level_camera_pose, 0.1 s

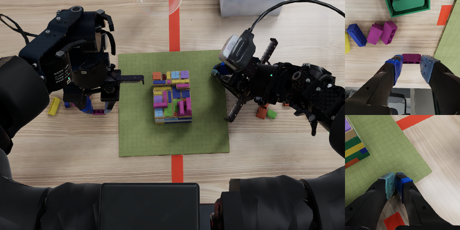R 66 836 335, -68 62 40, 51 0 86, 0. L -141 827 262, 0 96 -28, 100 0 2, 22. Camera 849, -1 96 29, 100 1 0
R516709334432562540551500586000 L465707315500596472600500502022

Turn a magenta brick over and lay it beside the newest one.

R516709334432561540551500586000 L465706314501600495600499500012
